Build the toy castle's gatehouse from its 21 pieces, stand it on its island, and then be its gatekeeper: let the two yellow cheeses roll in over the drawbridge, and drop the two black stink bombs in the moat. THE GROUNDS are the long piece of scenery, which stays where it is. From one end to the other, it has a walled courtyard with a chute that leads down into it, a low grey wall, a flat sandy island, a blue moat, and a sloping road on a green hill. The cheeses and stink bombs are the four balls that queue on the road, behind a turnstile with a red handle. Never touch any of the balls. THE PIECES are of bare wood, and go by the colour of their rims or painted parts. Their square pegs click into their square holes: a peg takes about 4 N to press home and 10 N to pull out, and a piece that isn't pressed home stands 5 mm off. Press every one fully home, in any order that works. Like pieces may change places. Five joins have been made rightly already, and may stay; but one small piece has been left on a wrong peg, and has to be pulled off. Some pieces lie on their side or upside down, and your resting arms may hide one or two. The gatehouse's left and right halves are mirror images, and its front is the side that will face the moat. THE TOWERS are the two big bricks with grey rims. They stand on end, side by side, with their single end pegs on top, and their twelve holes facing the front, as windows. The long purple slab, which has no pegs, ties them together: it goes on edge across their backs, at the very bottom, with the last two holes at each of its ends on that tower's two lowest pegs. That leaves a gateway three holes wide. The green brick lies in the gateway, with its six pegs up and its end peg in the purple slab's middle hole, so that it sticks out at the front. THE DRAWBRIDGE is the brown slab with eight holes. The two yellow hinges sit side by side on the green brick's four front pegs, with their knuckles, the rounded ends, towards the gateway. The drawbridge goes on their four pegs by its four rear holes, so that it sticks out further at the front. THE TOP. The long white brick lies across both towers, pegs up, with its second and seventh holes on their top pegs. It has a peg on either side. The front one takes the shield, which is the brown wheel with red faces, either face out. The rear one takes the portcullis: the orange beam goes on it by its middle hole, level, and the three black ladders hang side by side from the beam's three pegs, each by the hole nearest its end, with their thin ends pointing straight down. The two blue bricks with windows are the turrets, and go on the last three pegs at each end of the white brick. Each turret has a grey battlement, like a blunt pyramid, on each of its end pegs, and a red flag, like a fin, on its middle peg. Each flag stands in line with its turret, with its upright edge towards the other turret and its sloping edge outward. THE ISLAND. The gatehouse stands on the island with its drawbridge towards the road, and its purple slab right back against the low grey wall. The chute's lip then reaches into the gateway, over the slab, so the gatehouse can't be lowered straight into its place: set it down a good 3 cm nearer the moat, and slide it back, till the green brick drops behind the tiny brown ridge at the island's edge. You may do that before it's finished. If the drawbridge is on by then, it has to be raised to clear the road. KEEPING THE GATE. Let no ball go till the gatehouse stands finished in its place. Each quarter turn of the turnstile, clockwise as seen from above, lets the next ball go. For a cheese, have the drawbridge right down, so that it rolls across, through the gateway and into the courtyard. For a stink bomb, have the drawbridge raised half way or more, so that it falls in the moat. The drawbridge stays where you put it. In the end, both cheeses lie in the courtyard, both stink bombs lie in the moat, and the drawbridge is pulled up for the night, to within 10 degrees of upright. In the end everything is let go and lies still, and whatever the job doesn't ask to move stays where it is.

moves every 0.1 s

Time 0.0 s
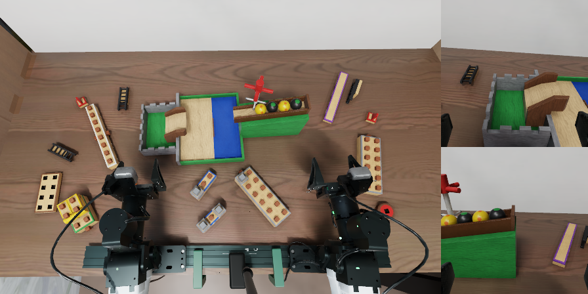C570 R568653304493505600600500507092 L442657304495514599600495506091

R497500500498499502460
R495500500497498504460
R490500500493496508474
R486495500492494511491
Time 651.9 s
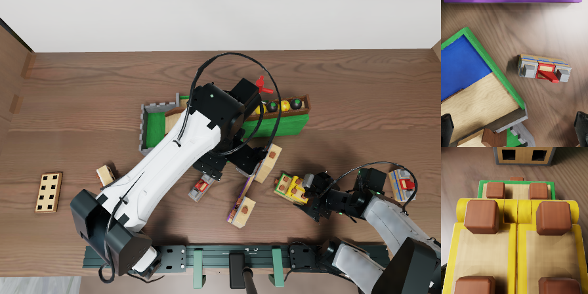C570 R558696290439571535547497588089 L496652304499600499452499412089

R495506500497502501500
R495506500497501501500
R497505500497501501500
R499504499497501501500
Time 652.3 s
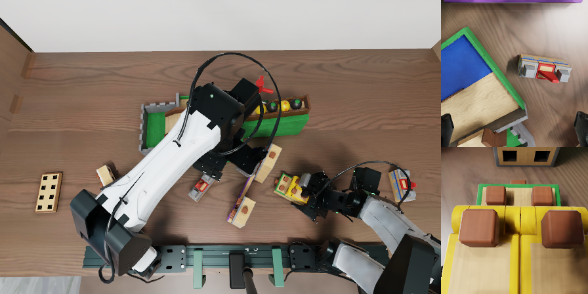C570 R557697290439571534548499588089 L496652304499600499452499412089

R500502499
hold
hold
hold
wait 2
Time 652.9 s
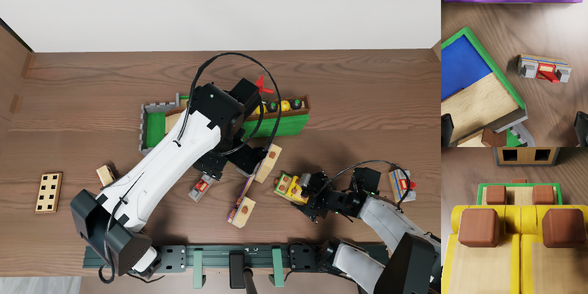C570 R556697290438571534548500588089 L496652304499600499452499412089

hold
hold
hold
R501500500500500499460 L501505500498501498467
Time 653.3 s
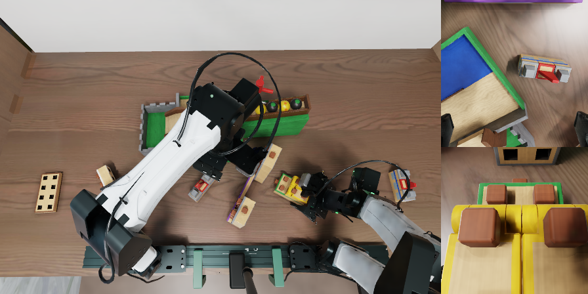C570 R556697290438571534548500588078 L496652304499600499452499412080

R501500500500500499460 L501511500496501495467
R501494500500500499482 L503520499492501491485
R501488500500500500487 L503526498488502488500
R507481499500503498487 L505531497486502483500
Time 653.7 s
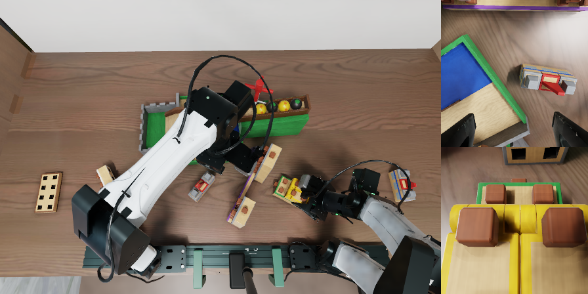C570 R555696287438572531548505587063 L497659305507600494453498412057

R515475502501506495487 L507536496485503480500
R509472497500508493490 L509538492484504477500
R499474490497509493490 L510537490484504475500
R497481493498508495490 L509525490487504481500
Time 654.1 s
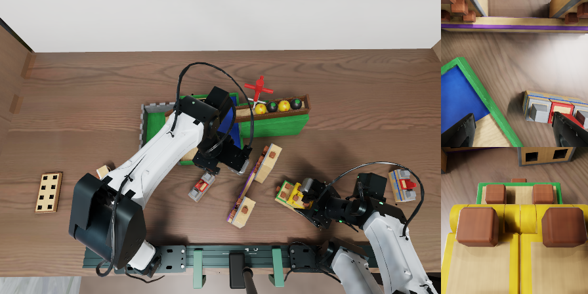C570 R555690282443576531553506584063 L497670304526595483453497412057

R487491492498506498490 L511526489488504480500
R477497487497504500490 L513532490490503478500
R480500487497504501490 L509528489490502482500
R482502492499504503490 L512529485490502486500
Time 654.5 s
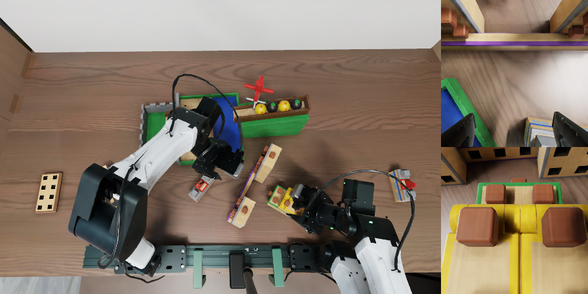C570 R548688278444577531553504585063 L499679302542588478452501412057

R482504498501502503490 L518529486493502488500
R480504499503499503490 L518533483493501490500
R487502500501501503490 L512524484492501493500
R492502502502502503490 L513520484492501496500
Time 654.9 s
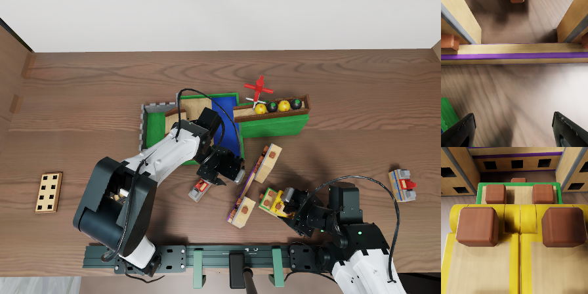C570 R542690277441574531550503587063 L503687300549584477452504412057

R493500505504501502490 L514518488494501497500
R493499506505499502490 L514520486493500498500
R494499505504499501490 L511519486493500499500
R495500504504500501490 L509516488493500499500
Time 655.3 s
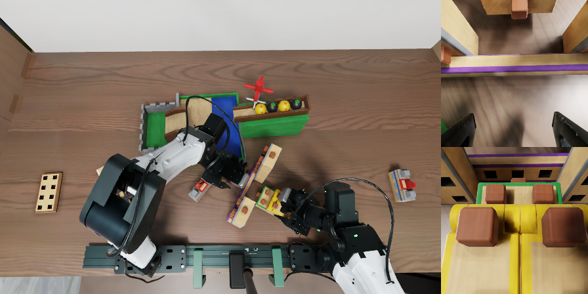C570 R540690278439572533548500588063 L506691298551583476452505413057

R497500503 L506512490494500499500
R500501503 L506512491494500499500
R500502504 L507512491494500499500
R500503504 L508514490494500499500
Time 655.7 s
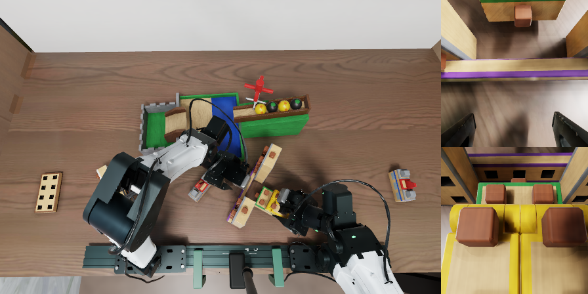C570 R539692278439571534548500588063 L508693298551583477452505412057

R501504503 L507514489494500499500
R501504502 L506513490494500500500
R501502502 L504510491494501500500
R501499503 L503508492495501500500
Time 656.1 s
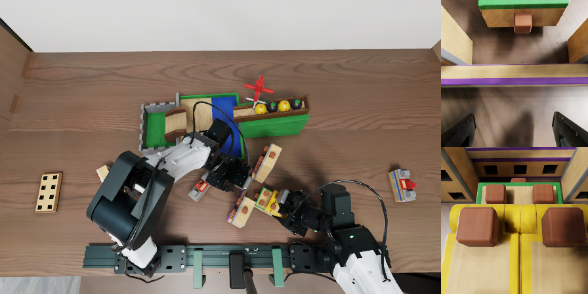C570 R539693278439571534548500587063 L509695297551583476452504412057

R501498504 L503507493495501499500
R500498504 L503507493495501499500
R501498504 L503507493495501499500
R501498504 L503507493495501499500
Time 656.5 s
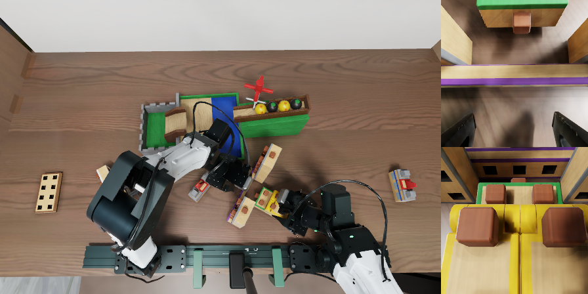C570 R539693278439571534548500587063 L509695297551583475452503412057

R501498503 L503507493495501499500
R501498503 L502504495496500499500
R501498504 L502501497
R501498504
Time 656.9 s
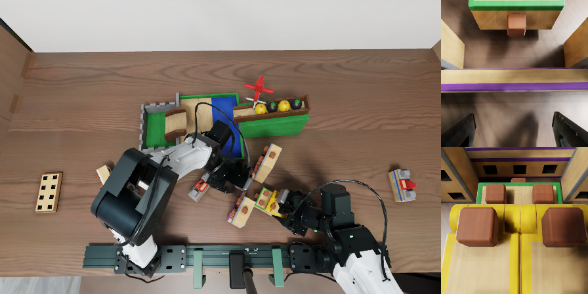C570 R539693278439571534548500587063 L509696295551581472452500412057

R501498504
R500498504
R501497504
R501498502
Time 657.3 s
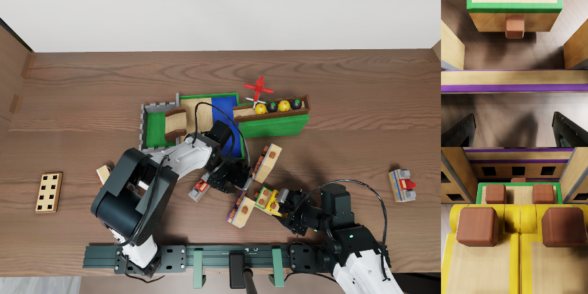C570 R539693278439571534549500587063 L509696295551581472452500412057

R501499502
R501498502
R501498502
R500498502
R500498502
R501498502
R501498502
R501498502
R501498502
R500498502
R500498502
R501498502
R501498502
R501498502
R500498502
R500498502
R501498502
R501498502
R500498502
R500498502
R501498502
R500502501500500498490 L504500499
R500506500498499497490 L508500497
R500509501498500497490 L509500496
R501509501 L508499496
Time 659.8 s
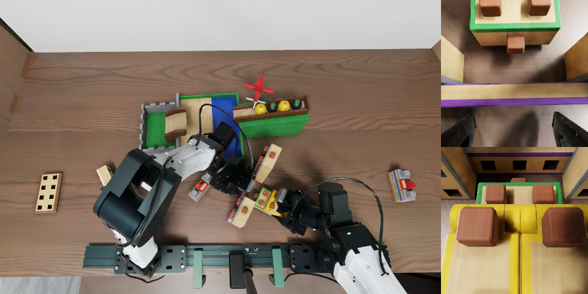C570 R539695279440573533548500588063 L512697294551581472451501413057

R497506502 L504499498
R495504503
R496502503
R496502503
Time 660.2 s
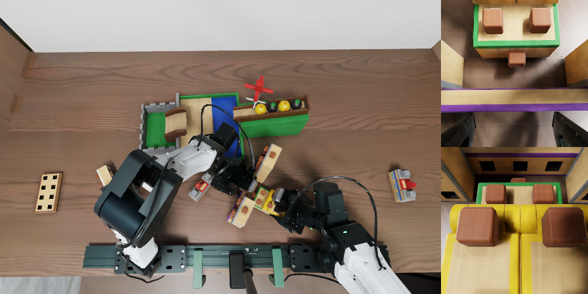C570 R538696279440573533547499588063 L512697294551581472452500412057

R495501504
R495501503
R496501504
R495500505
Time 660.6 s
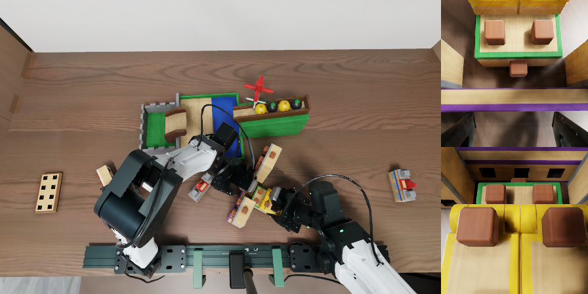C570 R536696280440573532547500588063 L512697294551581472452500412057

R497500504
R499499503
R500499503
R500499503
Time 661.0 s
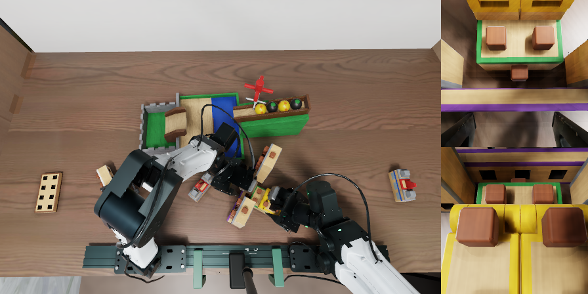C570 R535697280440573532548501588063 L512697294551581472452500412057

R501499503
R501499503
R501499503
R501499503
R501499503
R501499503
R501499503
R501499503
R500499502
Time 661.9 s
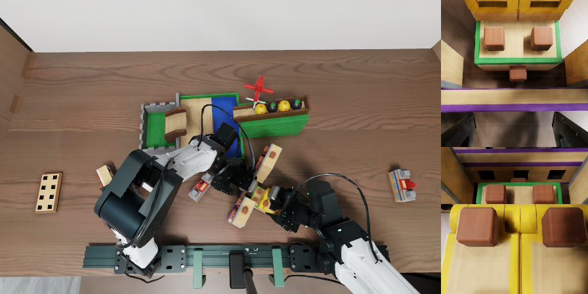C570 R535697280440573532548500588063 L512697294551581472452500412057

R500499502
hold
hold
R499500502
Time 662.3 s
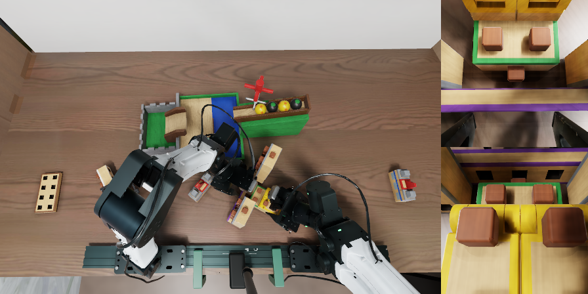C570 R535697281441574533548500587063 L512697294551581472452500412057

R497500503501500501490
R497500502
R498500499
R498500498
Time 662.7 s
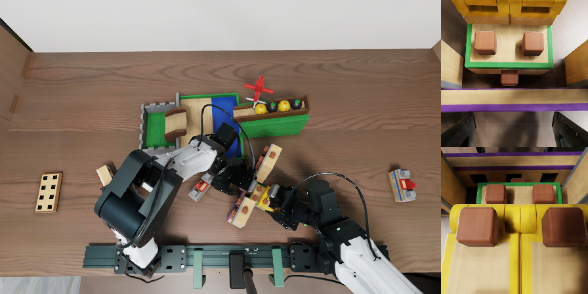C570 R535697282441573534549499587063 L512697294551581472452500412057

R498500498
R498500498
R498500498
R498500498
R498500498
R498500497
R498500498
R499500498
R499501498
R499500498
R499500498
R499500498
R499501497
R499501497
R499501497
R499501497
R500501497
R500501497
R500502497
R500502497
R500502497
R500501498
R500501498
R500501498
R499500498
R499500498
R500501498
R500501498
R500501498
R499501498
R499500498
hold
R499501498
R498501497499498500490
R498501497
R498500498
R498500498
R498500498
R498500498
R498500498
R498500498
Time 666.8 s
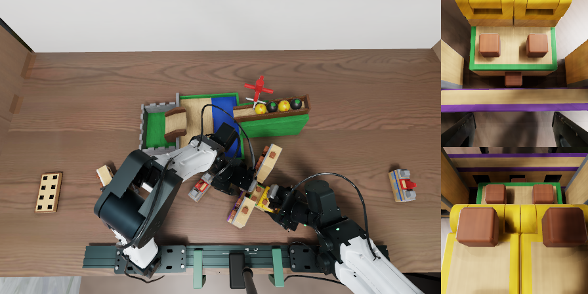C570 R534697281440573533548499588063 L512696294551581472452500412057

hold
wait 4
R499499501
R499500501
R498500502
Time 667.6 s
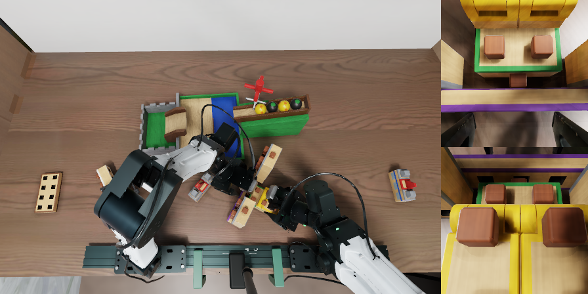C570 R534697281440573532547500588063 L512696294551581472452500412057

R498499502
R499499502
R499499502
R497499503
R496499504
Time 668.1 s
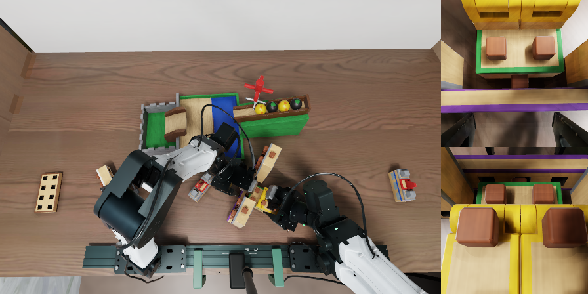C570 R533697281440573532547500588063 L512697294551582472452500412057

R495499505
R495498505
R496498504 L502500498
R497498504 L502499497
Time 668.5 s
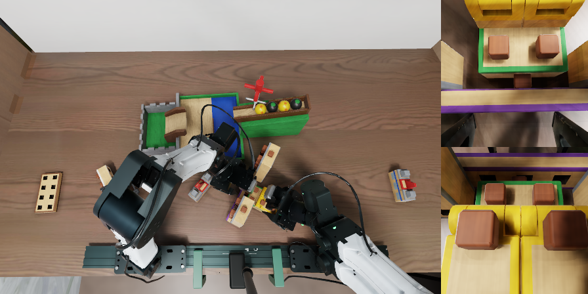C570 R533697281440573532546499589063 L512697295550583474453500412057

R497498504 L503499497
R498498504 L503499497
R498498504 L503499497
R498497504 L503499497498501498500
R498497504 L503499496498501498500
R498497504 L503499497498501498500
R498497504 L503499497498501498500
R498497504 L503499497498501498500
R498498504 L503499497498501498500
R498497504 L503499497498501498500
R498497504 L503499497
R496494505502500502490 L503499497
R494492505503498504490 L503499497
R495492506503499504490 L503499497
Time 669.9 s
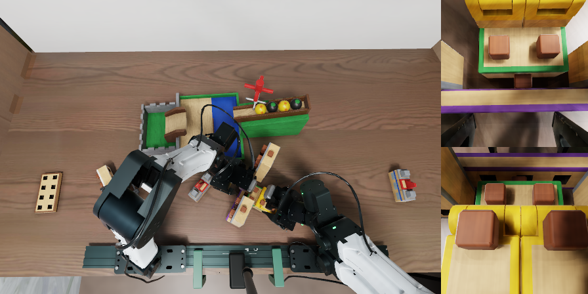C570 R532697281440573532546499589063 L512697295550583474453500412057

R496492507503499505490 L503499497
R497492508502499504490 L503499497
R497492509502499504490 L503499497
R497492510503499503490 L504499497
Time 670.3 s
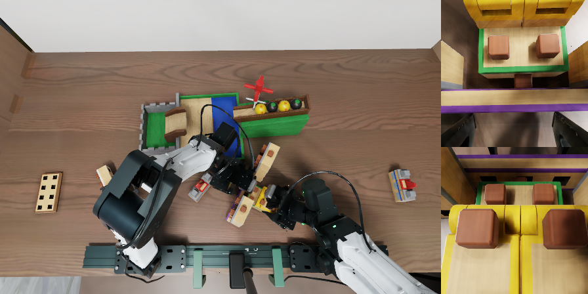C570 R532697282438572531546501589063 L511697295550583474453500412057

R498492511503499503490 L504499497
R499492511503500502490 L504499497
R499492512503500501490 L504499497
R498492510504500501490 L504499497
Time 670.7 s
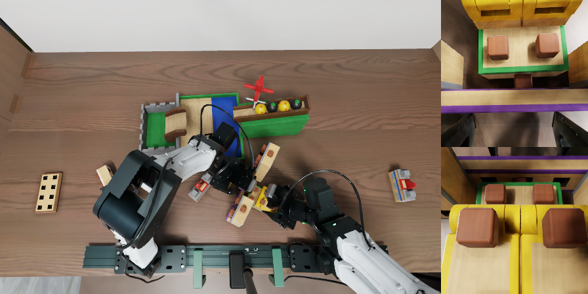C570 R532697282437571530545502589063 L511697295550583474453500412057

R497492508504500501490 L504499497
R497493507504501501490 L504499497
R496494505503501501490 L504499497
R495494505503501500490 L504499497
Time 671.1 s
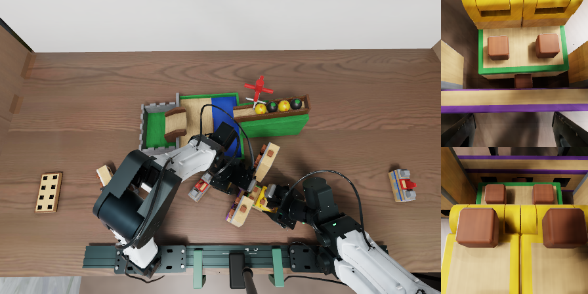C570 R532697282437572530544501590063 L511697295550583474453500412057

R493494506 L504499497
R494494506 L504499497
R494494506501502503490 L505499496
R495494506501501503490 L505499496498501498500
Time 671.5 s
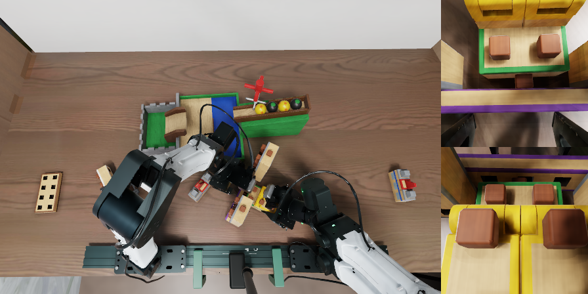C570 R532697282438572531544500590063 L511697295549583474453500412057

R495493506501501503490 L505499496498501498500
R495493506502501503490 L506499496498501497500
R495492507502501503490 L506498495498501497500
R495493506502501503490 L506499495498501498500
R495493506502501503490 L506499495498501497500
R496489508502501503490 L506498495498501497500
R497486510502501503490 L506499495498501498500
R496487508502501503490 L506499495498501497500
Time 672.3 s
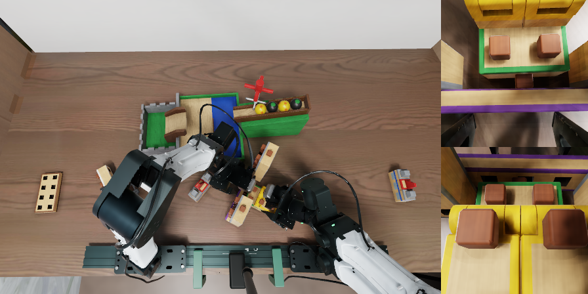C570 R532697282438572531544500590063 L511697295549583474453500412057

R495487506502501503490 L506498495498501497500
R493489504503501504490 L505499495498501498500
R492490503503501504490 L505499496
R493493503503501504490 L505499496
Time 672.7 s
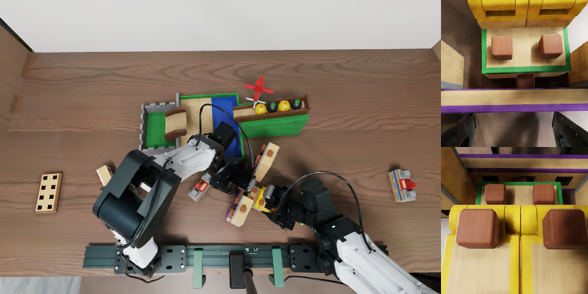C570 R532697282439573531545500589063 L511697295550583474453500412057

R493495504502500504490 L505499496
R494497505502500504490 L505499496
R495497507502500504490 L505499496
R496496509502500503490 L506499495498501498500
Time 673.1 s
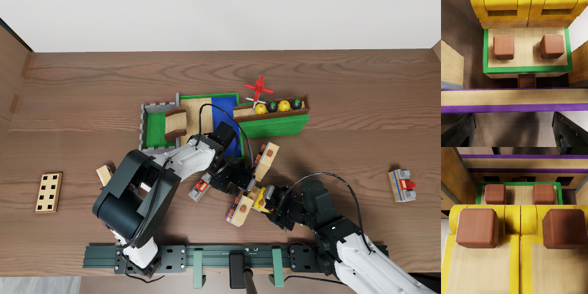C570 R531697281438572532545500589063 L511697295550583474453500412057

R500500500500500500490 L506499496
R500500500 L506499496
R499502495 L507499495498501497500
R498502496 L506499495
